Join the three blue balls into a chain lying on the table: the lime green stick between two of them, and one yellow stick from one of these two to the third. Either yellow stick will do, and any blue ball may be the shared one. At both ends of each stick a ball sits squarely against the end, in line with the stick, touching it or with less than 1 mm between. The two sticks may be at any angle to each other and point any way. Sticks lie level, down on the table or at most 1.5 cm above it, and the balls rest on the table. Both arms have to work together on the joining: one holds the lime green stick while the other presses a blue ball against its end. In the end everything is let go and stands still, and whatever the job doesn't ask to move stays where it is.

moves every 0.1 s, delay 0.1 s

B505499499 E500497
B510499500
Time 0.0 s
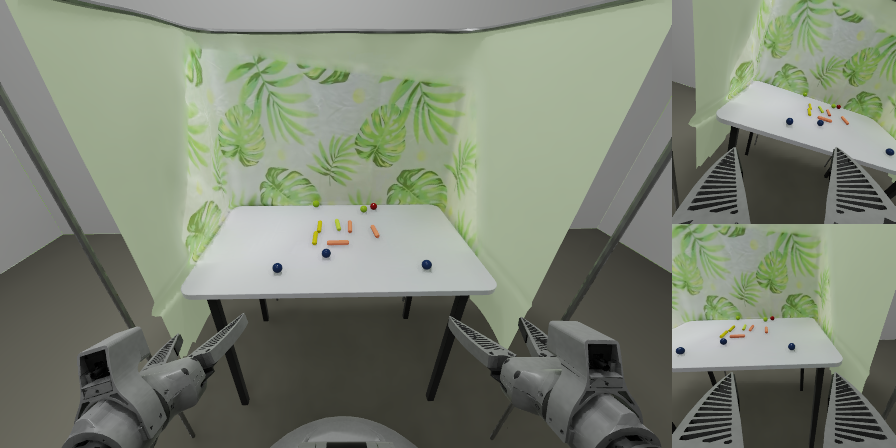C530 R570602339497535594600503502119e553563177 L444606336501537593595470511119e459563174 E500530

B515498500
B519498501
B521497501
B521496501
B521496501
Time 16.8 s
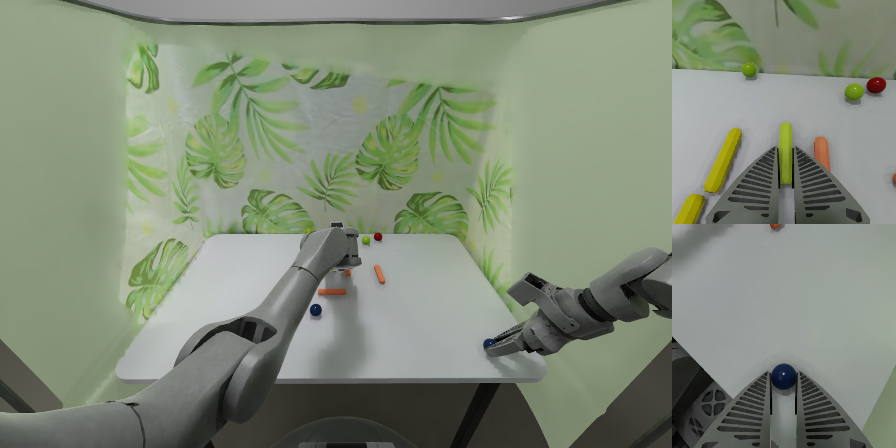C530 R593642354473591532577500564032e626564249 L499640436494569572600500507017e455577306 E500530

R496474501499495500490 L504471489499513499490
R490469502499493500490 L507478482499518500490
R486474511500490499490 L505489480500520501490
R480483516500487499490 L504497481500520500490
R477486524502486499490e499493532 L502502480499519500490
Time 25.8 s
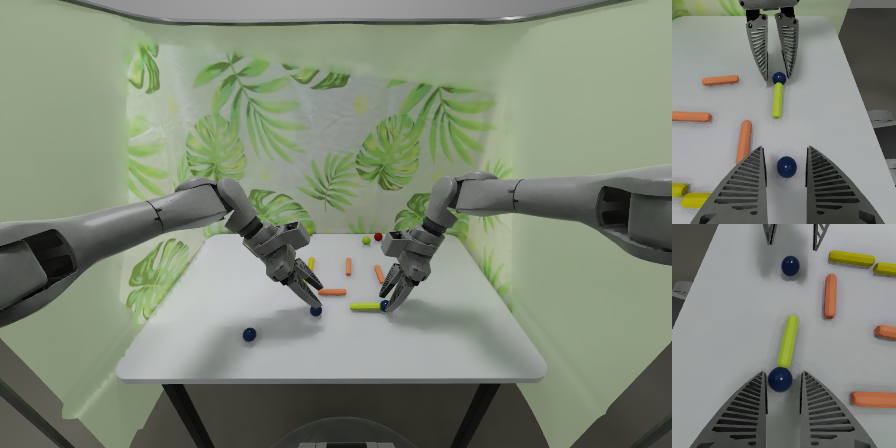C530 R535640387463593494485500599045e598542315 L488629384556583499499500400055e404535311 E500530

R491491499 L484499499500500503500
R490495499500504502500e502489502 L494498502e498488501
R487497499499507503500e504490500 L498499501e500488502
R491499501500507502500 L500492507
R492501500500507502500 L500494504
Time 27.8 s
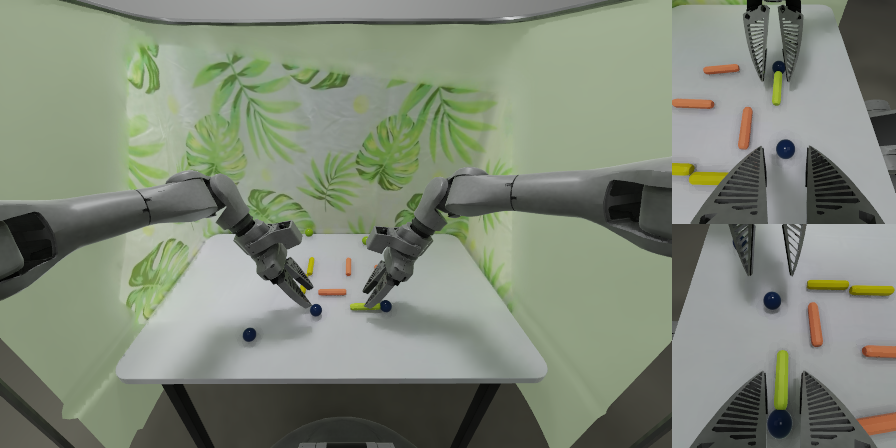C530 R522637387456590501502500600045e600540315 L483629384553585499499500400055e403528311 E500530

hold
hold
hold
hold
R500504500500501500500 L503510500
R500508500500502500500 L505518499
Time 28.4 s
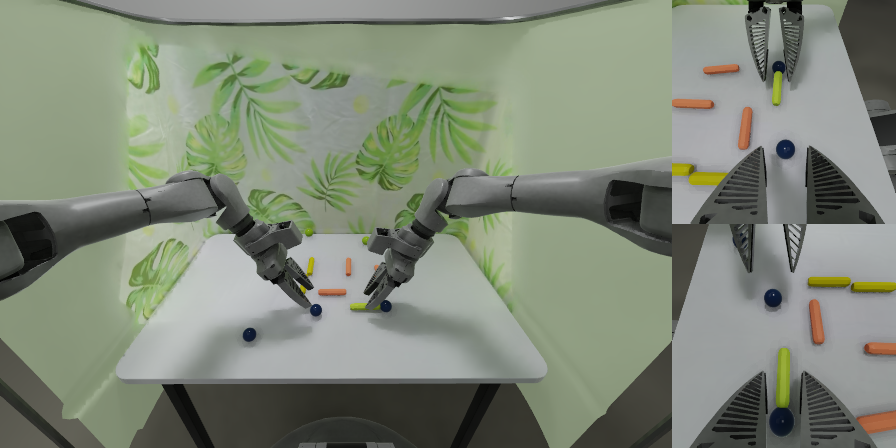C530 R522637388456590502503500600045e600540315 L484630385553585500499500400055e403529312 E500530

R500509498500502500500 L505519497
R499509496 L504517497
R500508496 L503516498
R500508497499501500500 L502515498
R499507498 L501512499
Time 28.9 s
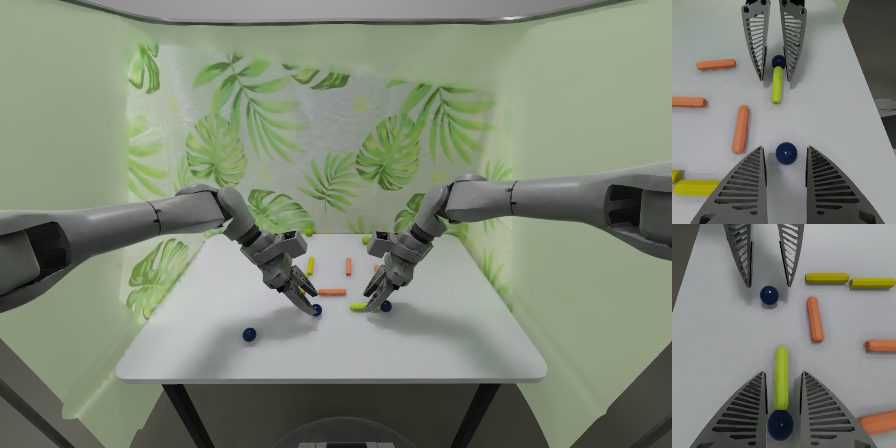C530 R522640388456590503505499600045e600541314 L486637384554584500500500400055e405532313 E500530

R499506498 L500510499
R498506497 L500510498
R498506497 L500510498
R498505498 L500509498
R498505498 L500509499
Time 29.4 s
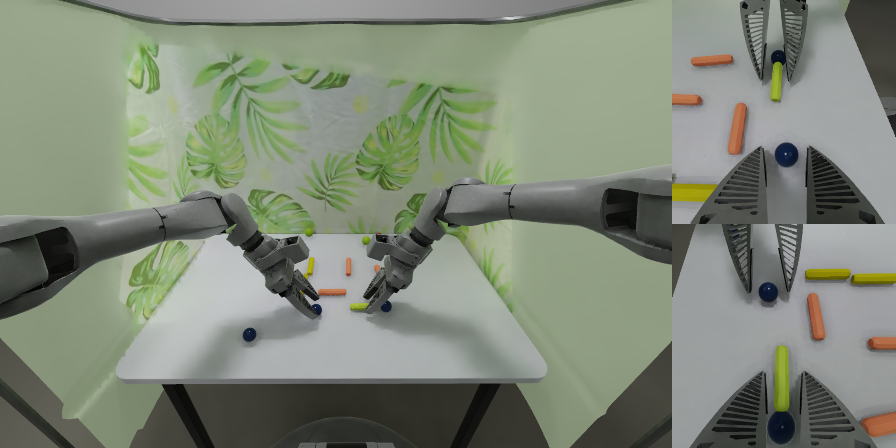C530 R522642388457590503506500600045e599542314 L487640384554584499499500400055e406533313 E500530

R498504498 L500508499
R498503498499500500460 L499505499501500501460e500497501
R498502498499500500460 L498504499501500501460e499496500
R498502497500499500476 L500497502501500500465
R499502496500499500484 L500498500500500500468
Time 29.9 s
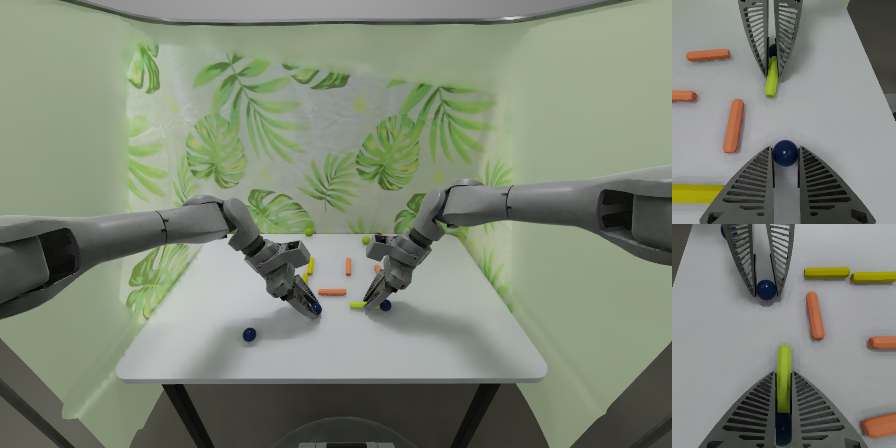C530 R522643388457590503506500600017e599542315 L487642384553585500500501400032e407533314 E500530

R500502497499500500484 L500500499500500500468
R501502499500500500484 L499500499500500500468
R500502499
R500501498
R500501498
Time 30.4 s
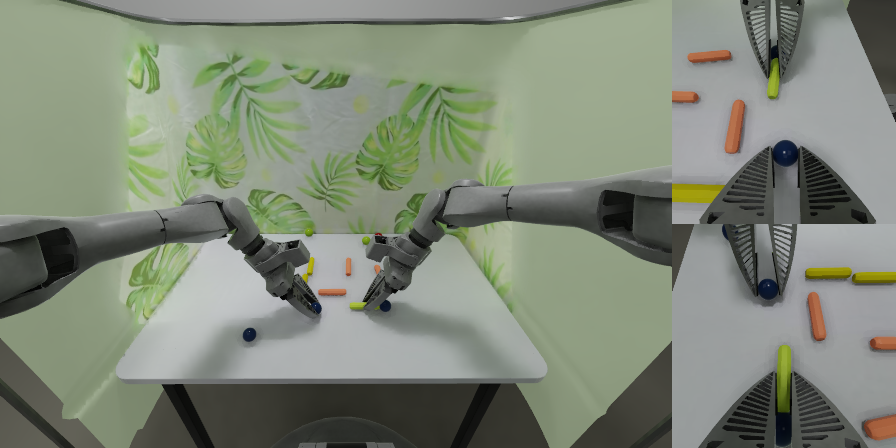C530 R522643387456590503506500600017e599542314 L487642384553585500499501400032e406533314 E500530

hold
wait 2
R500497500 L505488499499499500490
R500493500 L509476499499499501490
R501491500 L519482505500498502490
R501490501500499501490 L525494508
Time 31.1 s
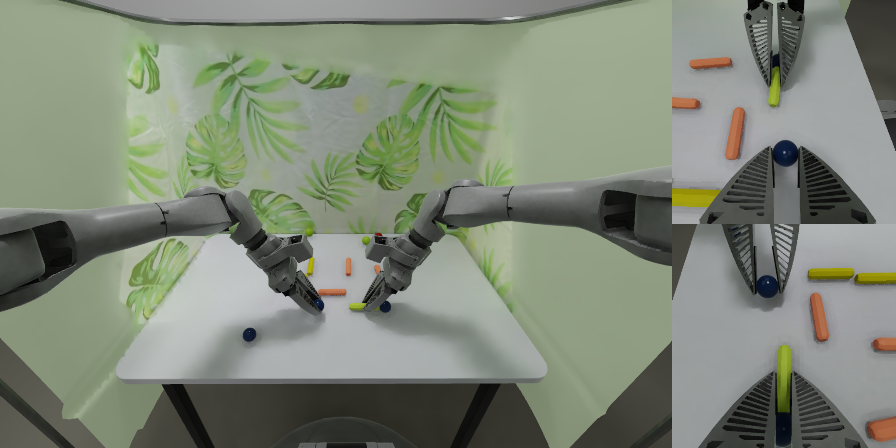C530 R522642386456590502506500600017e599542314 L490637383552585500501499400032e407531314 E500530

R500491501 L526499506501499501490
R500492503501499502490 L521499506501498501490
R499492503 L517499505
R499493502500499502490 L514501504
R498494502 L510502504500499500490
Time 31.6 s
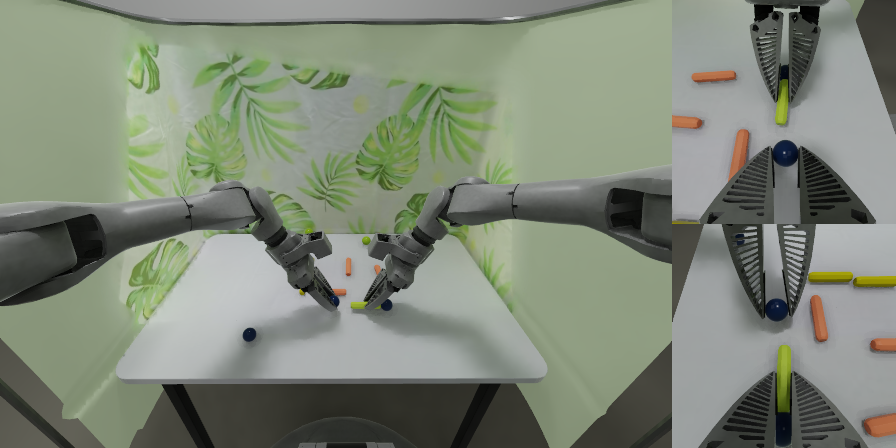C530 R522640386455589501504501600017e600542314 L500637386551586502503500400032e413531318 E500530

R498495503501499502490 L507503503
R497496501 L506504501
R499497501 L506504501
R499497501500499501490 L505504501499499501490
R499498500 L505504501
